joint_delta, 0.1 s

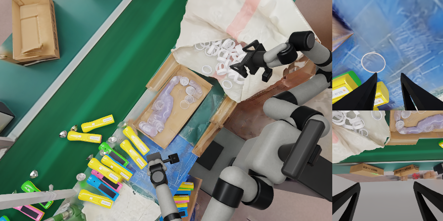R joints 51 79 120 -137 24 -66 -91, 276 -259 389, 65 -3 -76, 5 100 1, 89. L joints -24 81 -50 -124 -36 -3 -61, 331 266 45, 1 0 -100, -77 63 0, 38. Camera 287 244 1298, 12 -18 -98, -83 -55 0

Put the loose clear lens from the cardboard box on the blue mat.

L507494501511502492498501
